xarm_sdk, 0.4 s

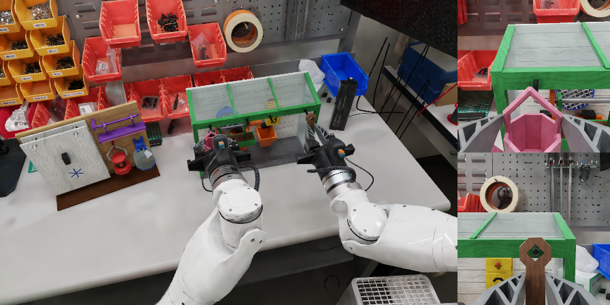R 594 -240 199, 99 12 11, 12 -99 0, 15. L 569 24 205, 96 14 -24, 14 -99 -3, 45. Camera -8 10 774, 69 -3 -73, -8 -100 -3
right.set_servo_cartesian([593.6, -239.8, 199.2, 1.1, -83.6, -174.1])
right.set_gripper_position(149)
left.set_servo_cartesian([569.1, 24.2, 205.1, -173.2, -75.8, 1.1])
left.set_gripper_position(457)

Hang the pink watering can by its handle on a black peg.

right.set_servo_cartesian([593.6, -240.1, 199.4, 0.6, -83.6, -173.6])
right.set_gripper_position(0)
left.set_servo_cartesian([571.0, 21.9, 205.6, -173.6, -75.7, 1.8])
left.set_gripper_position(0)
